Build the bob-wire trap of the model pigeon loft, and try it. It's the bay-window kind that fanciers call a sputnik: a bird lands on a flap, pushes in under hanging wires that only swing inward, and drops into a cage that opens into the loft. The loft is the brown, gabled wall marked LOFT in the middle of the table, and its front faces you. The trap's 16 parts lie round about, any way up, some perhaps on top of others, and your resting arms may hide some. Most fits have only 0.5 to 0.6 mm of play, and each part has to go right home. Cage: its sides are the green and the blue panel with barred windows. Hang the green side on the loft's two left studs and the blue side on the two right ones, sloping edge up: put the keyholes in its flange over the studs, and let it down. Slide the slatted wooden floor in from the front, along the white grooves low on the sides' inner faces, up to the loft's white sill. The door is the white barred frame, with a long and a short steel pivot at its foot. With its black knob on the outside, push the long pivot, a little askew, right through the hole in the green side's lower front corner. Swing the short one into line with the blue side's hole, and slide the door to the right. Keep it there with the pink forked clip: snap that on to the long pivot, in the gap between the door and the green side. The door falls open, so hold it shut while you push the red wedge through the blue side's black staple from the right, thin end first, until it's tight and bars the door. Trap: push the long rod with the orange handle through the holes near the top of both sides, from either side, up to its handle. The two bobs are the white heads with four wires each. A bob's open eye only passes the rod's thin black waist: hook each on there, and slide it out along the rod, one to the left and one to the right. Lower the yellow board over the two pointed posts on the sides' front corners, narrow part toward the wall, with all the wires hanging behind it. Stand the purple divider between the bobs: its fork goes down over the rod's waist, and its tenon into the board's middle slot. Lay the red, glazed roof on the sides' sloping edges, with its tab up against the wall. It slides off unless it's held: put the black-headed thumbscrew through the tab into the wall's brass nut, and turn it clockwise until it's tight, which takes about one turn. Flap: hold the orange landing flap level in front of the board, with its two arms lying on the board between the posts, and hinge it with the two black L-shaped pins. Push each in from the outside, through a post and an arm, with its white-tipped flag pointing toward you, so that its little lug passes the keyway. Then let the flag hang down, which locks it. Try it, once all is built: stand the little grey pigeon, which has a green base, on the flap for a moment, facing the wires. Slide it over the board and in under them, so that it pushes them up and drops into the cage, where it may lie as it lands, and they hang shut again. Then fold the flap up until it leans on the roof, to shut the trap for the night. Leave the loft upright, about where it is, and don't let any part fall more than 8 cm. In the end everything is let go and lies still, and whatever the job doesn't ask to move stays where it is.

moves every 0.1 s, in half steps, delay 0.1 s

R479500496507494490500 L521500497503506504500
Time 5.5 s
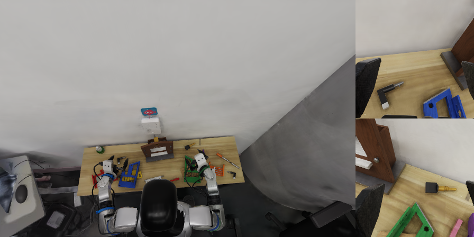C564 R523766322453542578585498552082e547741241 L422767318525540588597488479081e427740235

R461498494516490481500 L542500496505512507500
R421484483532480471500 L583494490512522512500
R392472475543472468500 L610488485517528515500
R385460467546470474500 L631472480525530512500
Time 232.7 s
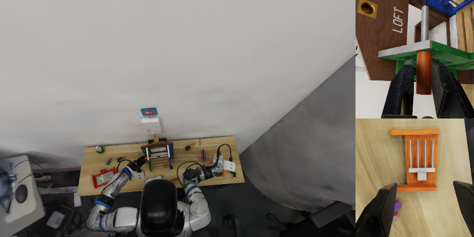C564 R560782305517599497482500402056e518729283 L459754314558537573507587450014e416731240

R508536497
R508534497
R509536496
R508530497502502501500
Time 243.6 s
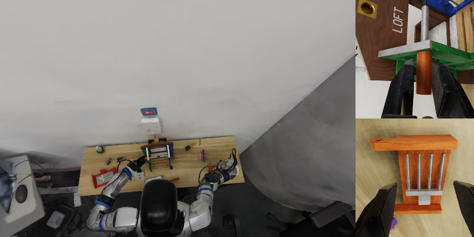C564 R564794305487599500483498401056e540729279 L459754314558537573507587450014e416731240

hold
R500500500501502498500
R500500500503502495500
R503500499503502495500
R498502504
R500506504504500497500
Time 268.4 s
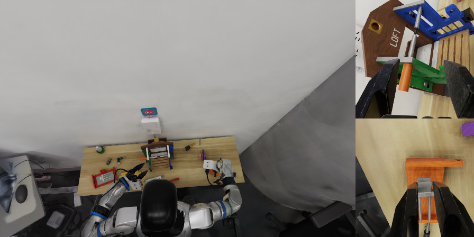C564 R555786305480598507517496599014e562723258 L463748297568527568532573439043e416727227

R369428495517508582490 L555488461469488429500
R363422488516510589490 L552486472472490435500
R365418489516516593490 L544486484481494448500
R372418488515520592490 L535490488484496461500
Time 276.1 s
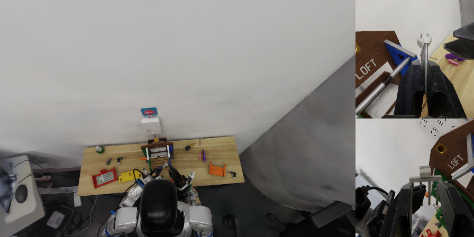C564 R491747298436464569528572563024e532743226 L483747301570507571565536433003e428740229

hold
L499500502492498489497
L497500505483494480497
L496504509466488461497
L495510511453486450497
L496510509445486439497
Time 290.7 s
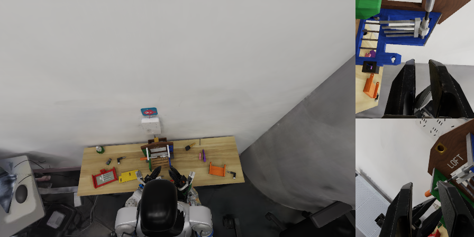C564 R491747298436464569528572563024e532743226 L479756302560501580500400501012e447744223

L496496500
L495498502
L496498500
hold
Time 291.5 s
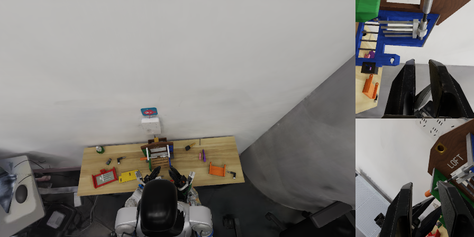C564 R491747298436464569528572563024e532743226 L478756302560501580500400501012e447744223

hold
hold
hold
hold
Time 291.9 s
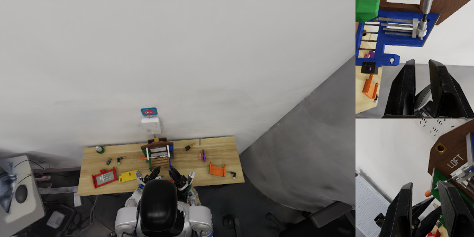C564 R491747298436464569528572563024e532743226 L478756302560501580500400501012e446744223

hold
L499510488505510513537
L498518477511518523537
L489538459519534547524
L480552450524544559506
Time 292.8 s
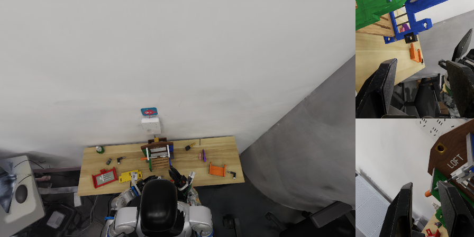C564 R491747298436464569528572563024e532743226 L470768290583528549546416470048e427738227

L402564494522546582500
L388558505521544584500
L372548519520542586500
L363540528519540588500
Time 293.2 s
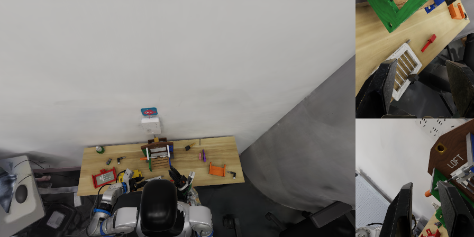C564 R491747298436464569528572563024e532743226 L451777290570566529567454442048e415729236

L353530539515538588500
L346522544511538590500
L336512543505536594500
L334504538498534595500
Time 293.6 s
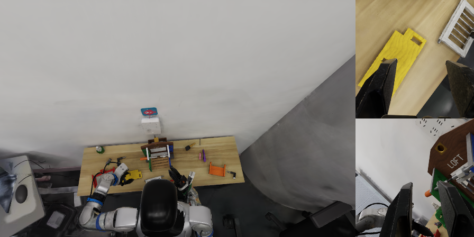C564 R491747298436464569528572563024e532743226 L431780295540589520565488425048e410721245

L335498525485534593500
L340498512474530592500
L353494494464526585500
L368488486460522576500
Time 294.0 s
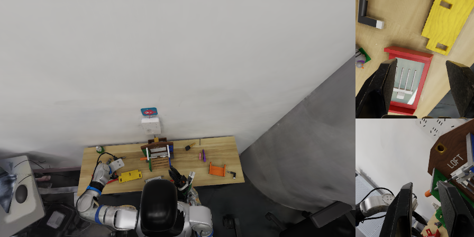C564 R491747298436464569528572563024e532743226 L407780298491600500544504410048e410717256

L396486484465514561500
L419486484472508547500
L447486494488502530500
L464484505498500517500
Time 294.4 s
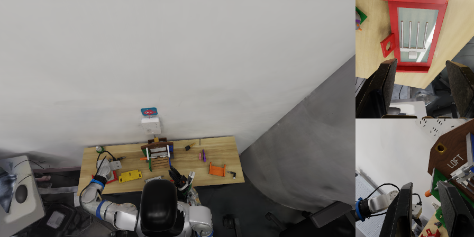C564 R491747298436464569528572563024e532743226 L399781295470594485536497407048e411716261

L475484510504498509500
L479484514507498508500
L479484514507498508500
L479484516507496508500
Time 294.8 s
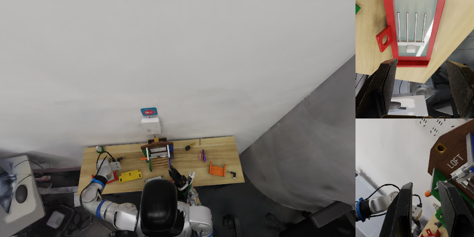C564 R491747298436464569528572563024e532743226 L397780294468593485536497407048e411716261

L483486516506496505500
L488490512504498504500
L496496504
hold
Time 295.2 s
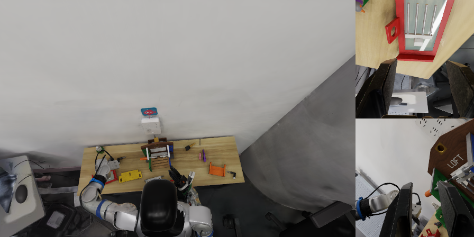C564 R491747298436464569528572563024e532743226 L395779296466593486537500407048e411716261

hold
hold
hold
L490520497500500500483
L483538494500500500483
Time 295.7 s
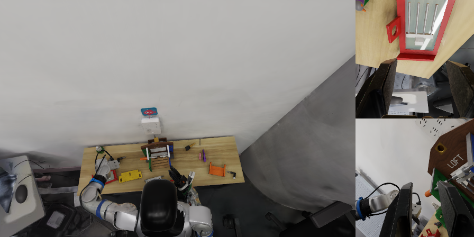C564 R491747298436464569528572563024e532743226 L395780296466593487537500407042e412717261

L484534492500500500490
L487534489
L488532492
L491534491
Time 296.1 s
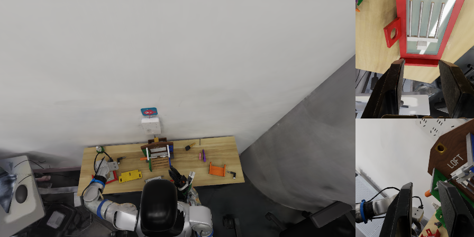C564 R491747298436464569528572563024e532743226 L392785295466593488537502407033e413719262

L492530489
L496524491498502499500
L496522491
L496522489
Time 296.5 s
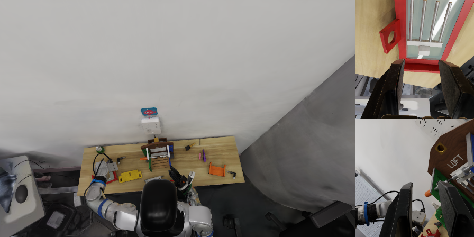C564 R491747298436464569528572563024e532743226 L391789295465593488537502407033e414722262

L498522490
L496522491
L499518493
L501510494
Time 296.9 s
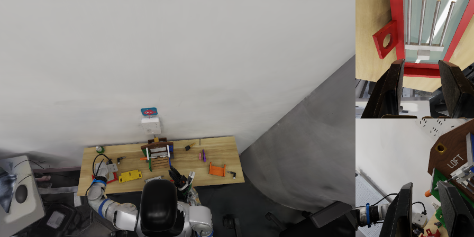C564 R491747298436464569528572563024e532743226 L390792294466593488537501407033e415723263

L502504496
L502504496
L501504494
L502504496
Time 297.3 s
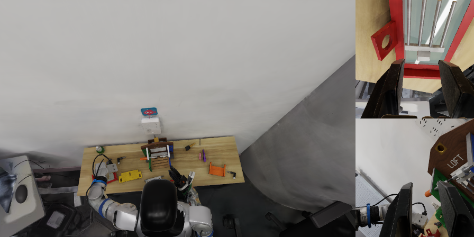C564 R491747298436464569528572563024e532743226 L390792294466593488537501407033e415723263

L502504496
L502502496
hold
hold
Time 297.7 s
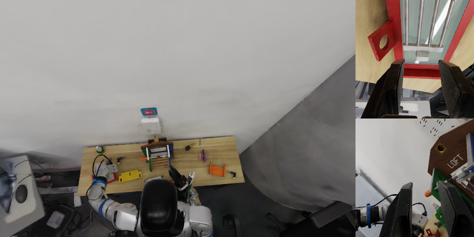C564 R491747298436464569528572563024e532743226 L390792294465593487536501407033e415723263

hold
L500506500
L500510500
L496514500
L494514499
L494512499
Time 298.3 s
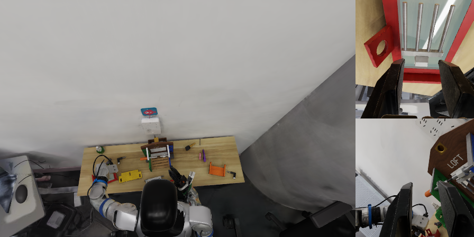C564 R491747298436464569528572563024e532743226 L390795293466593487537501407033e416725264

L494506499
hold
hold
hold
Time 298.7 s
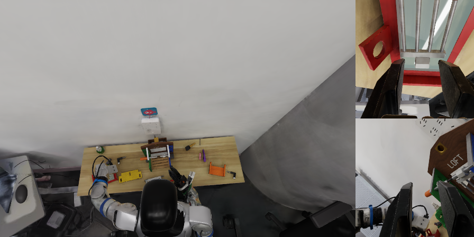C564 R491747298436464569528572563024e532743226 L389795293466593487537501407033e417725264

hold
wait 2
L502500501502500501467
L500500500502500501467
L498500499499500502481
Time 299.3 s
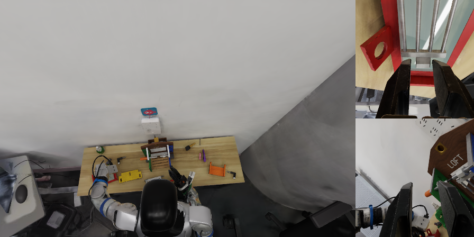C564 R491747298436464569528572563024e532743226 L389795293465593488537501407014e417725264

L498500499500500500487
L500500500500500500487
L500500500500500500487
hold
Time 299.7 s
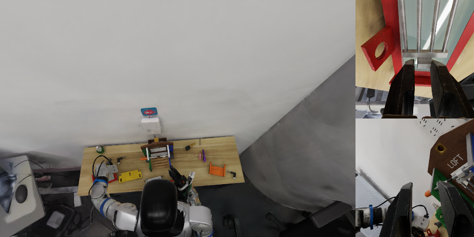C564 R491747298436464569528572563024e533742226 L389795293466593488537501407014e416724264

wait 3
R503500499507498486521 L501478498
R505502498513496473521 L501456498
R510502498527494451511 L514444507498512495490
R513502500538494436500 L537446520496526485490
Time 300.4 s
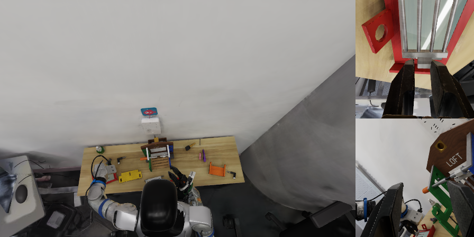C564 R493748297428471563538560570044e537742227 L389788293465593488533500405014e413720262

R515500501548492426500 L577456520488552474490
R515500501552492423500 L600462519485570468490
R514498503553492424500 L623472508481582466490
R515498505555492425500 L628476494482586469490
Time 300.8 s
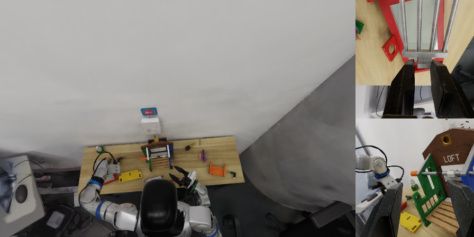C564 R495749297415491552551517585044e545739230 L405781295477597490494489401014e410714260

R513496509559490427500 L633480484486588471490
R513494509561488427500 L639480477487590471490
R511494510564488429500 L640480474493590470490
R510494512566488430500 L643478473499590470490
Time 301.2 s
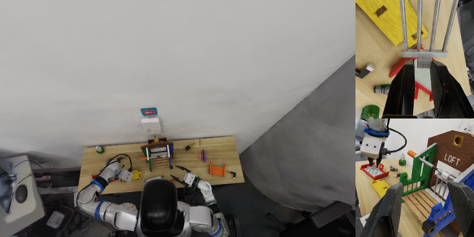C564 R497749297411512544539467586044e551737233 L428778291490599493443488419014e410713260

R506492514569486434500 L651472475508588466490
R505492513570482436500 L656466479516584463490
R502492514571480437500 L656458497529572459490
R500492513572478440500 L655450512537560456490
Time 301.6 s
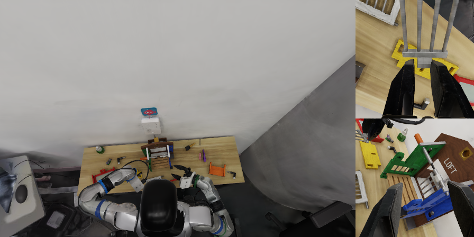C564 R497748298414529542508426567044e555735237 L453773288510599503413511453013e412716263

R496494513573476443500 L641440544545536455490
R494496513574472445500 L629430569548518452490
R492502512573468447500 L601432584544498457490
R487506507573464447500 L578434590537484461490
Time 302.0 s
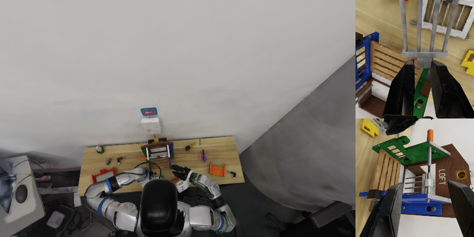C564 R495748300417537541476409534044e556734242 L472764296534591523414540468013e415720266

R488510505565466454500 L551446577527482469490
R491514504559466458500 L531458567521480477490
R495514506543472468500 L518472540513488487490
R497512505533478474500 L512480521509496491490
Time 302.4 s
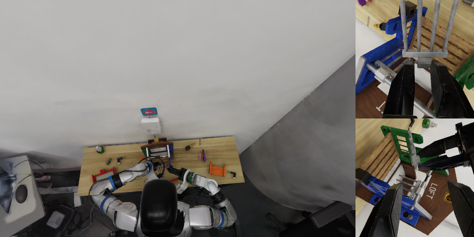C564 R492750299418545536449414491044e557733247 L478758307542583537424555465013e418722269

R501506507518490487500 L506486510505500494490
R504500509510498494500 L508486506504500496490
R504494511 L509488504
R504492511 L508488502
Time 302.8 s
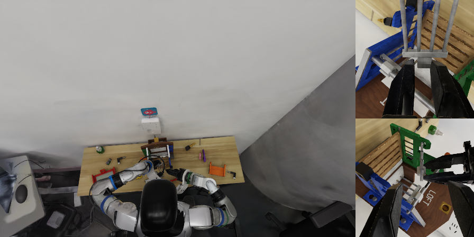C564 R491751299419547536446417486044e557733248 L478758308543582538425556465013e418723269

R504492511 L508490502
R504492511 L506492501
R504494509 L502496501
R505496507
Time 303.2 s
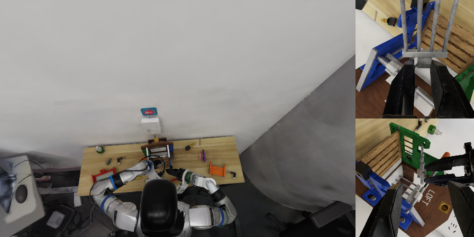C564 R491751299419546536446417485044e557733249 L479757308544581539425557466013e418723269

R504498506
R503498504
hold
hold
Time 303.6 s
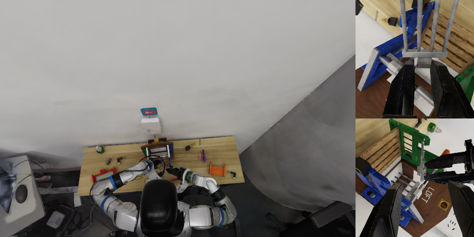C564 R492750300419546537446417484044e557733249 L479757308544581539425557466013e418723269

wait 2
R488508505500500500470
R477514511500500500470
R470522512500498500482
R470522507
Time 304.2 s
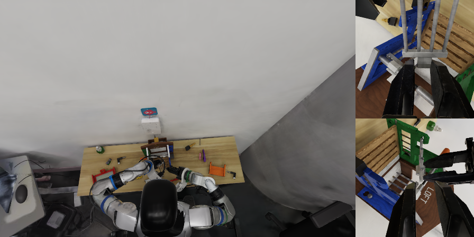C564 R489751302419545537446417484015e555734251 L479757308544581539425557466013e418723269

R480518504
R480514504
R482512505
R480510504
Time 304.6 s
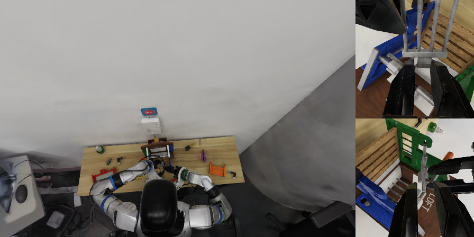C564 R486753303419545537447417484015e553736252 L479757308544581539425557466013e418723269

R488510501
R488510501
R485508504
R480508504
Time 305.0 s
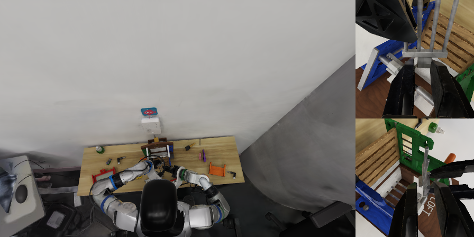C564 R484755304419546537446417484015e551737254 L479757308544581539425557466013e418723269

R484508501
R489506499
R494504499
R495500497500500500486
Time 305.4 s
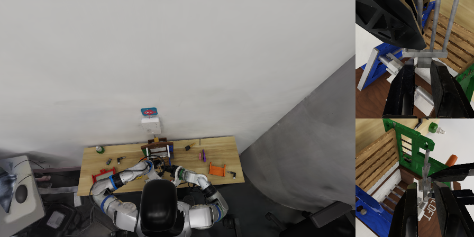C564 R483756305419546537446417484015e550738254 L479757308544581539425557466013e418723269

R495500497500500500486
R496502498
R497502496
R497502496
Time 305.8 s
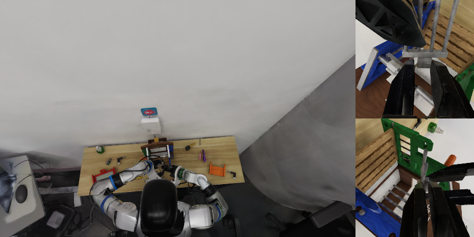C564 R482756304419545537446417484003e550738254 L479757308543581539425557466013e418723269

hold
hold
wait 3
L502500501500502500514
L502500501500502500512
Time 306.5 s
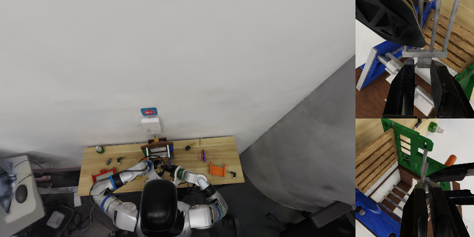C564 R482756304419546538446417484003e550738254 L479757308543581539425557466014e418723269

L502500501500500500509
hold
hold
hold
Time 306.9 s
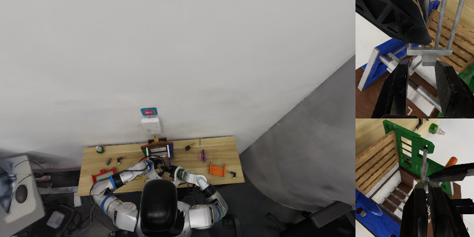C564 R482756304419546537446418485003e550738254 L479756308544581539425557466023e418722269

L493488492
L485474486
L482466482
L485466481
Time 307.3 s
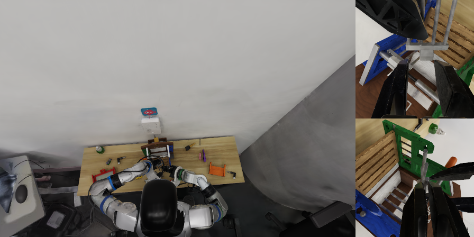C564 R482756304419546537446417484003e550738254 L477753306543581540425556466023e416720268

L493478487
L497490492
L499498497
hold
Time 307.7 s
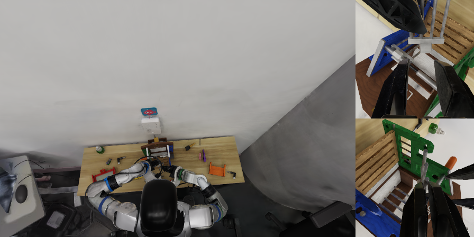C564 R482756304419546537446417484003e550738254 L476751305543581540425557467023e415719267

hold
R492498503496502513498 L478498482489506499500
R483496503491506527498 L459498466479512498500
R479494507487518549498 L442478446476520495500
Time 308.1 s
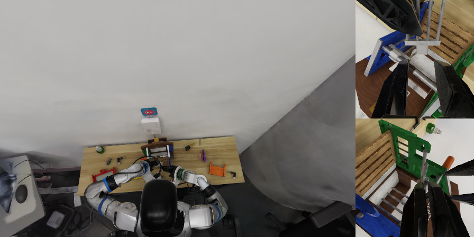C564 R480755304416541537452413486003e548739253 L471751303543583535424554465023e413714264

R480494513485528562498 L444456434477530488500
R492496516490534564498 L453450441486528488500
R502498519496536558498 L476448454494526486500
R513504515499530542498 L496466476497516487500
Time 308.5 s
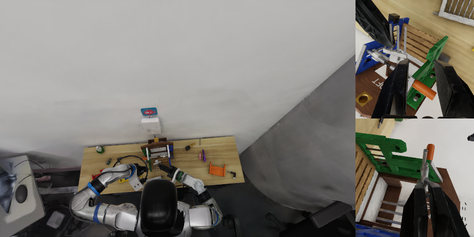C564 R479754307416508553491400500003e543743245 L462744293551584518421554472023e407702256

R512504508500524531498 L500482491499506493500
R506504501501512516498 L504494500498500495500
R498504495501504507498
R495504493
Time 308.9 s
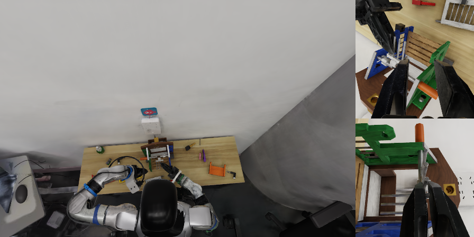C564 R481754308421498561501400499003e540744242 L462742292553583517421556474023e407699254

R495504493
R493506492
R493506492
R495504493
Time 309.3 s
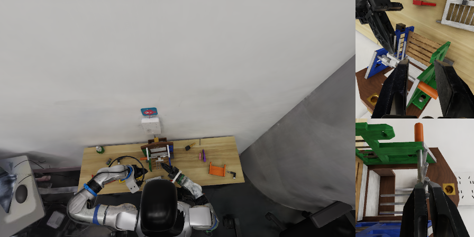C564 R481754308420498560501400499003e540744242 L462742292553583517422556473023e407699254

R496502496
hold
hold
hold
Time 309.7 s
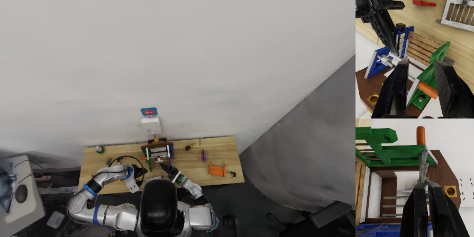C564 R480755307420499560501400499003e540744242 L462742292553583517422556473023e407699254

hold
L497502501490490497500
L494506504482478496500
L487514507464456491500
L482522509450442488500
L476524508439434488500
